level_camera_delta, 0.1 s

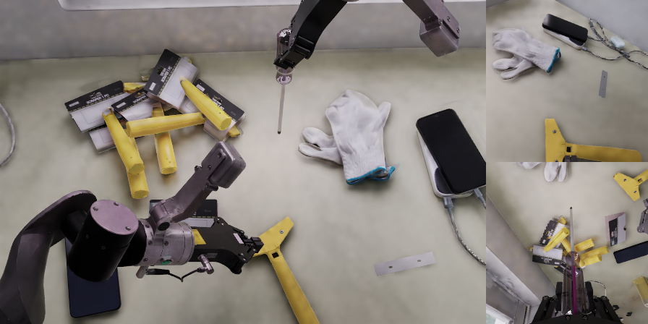R 58 542 399, -34 94 5, -25 -4 -97, 29. L 17 764 204, 72 67 17, 48 -31 -82, 2. Camera 837, 0 91 41, 100 0 0

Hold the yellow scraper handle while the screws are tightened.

R500501468500494500471 L493503500476477496499
